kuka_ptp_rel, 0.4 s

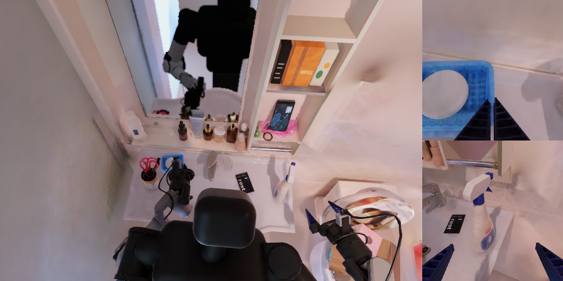R joints 75 -52 -51 -124 12 -42 -9, 241 -414 235, 88 38 -29, 39 -92 -1, 103. L joints -8 22 -27 -123 -23 63 35, 467 175 63, 90 6 -44, 13 -98 13, 6. Camera -112 0 1238, 53 3 -85, 8 -100 1

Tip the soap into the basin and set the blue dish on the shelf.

L: PTP_REL {A1 16.51, A2 6.20, A3 1.87, A4 -16.72, A5 12.93, A6 -18.06, A7 -11.86}
L: GRIP(0.0)
